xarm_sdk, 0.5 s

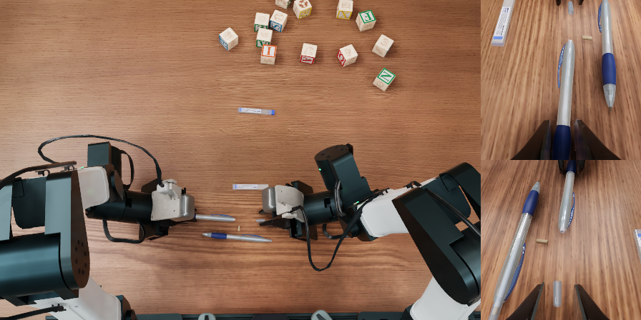R 207 -1 15, -4 83 -56, 100 3 -3, 22. L 214 144 15, -1 -79 -61, -100 -1 3, 19. Camera 30 54 898, 32 -1 -95, -1 -100 0
right.set_servo_cartesian([206.8, -0.9, 14.6, -176.9, -56.1, 89.2])
right.set_gripper_position(197)
left.set_servo_cartesian([213.8, 143.7, 15.0, 177.5, -52.6, -87.2])
left.set_gripper_position(172)

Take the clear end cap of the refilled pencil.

right.set_servo_cartesian([207.0, -0.5, 14.3, -177.2, -56.2, 89.8])
right.set_gripper_position(151)
left.set_servo_cartesian([213.8, 143.8, 14.9, 177.3, -52.5, -87.1])
left.set_gripper_position(169)
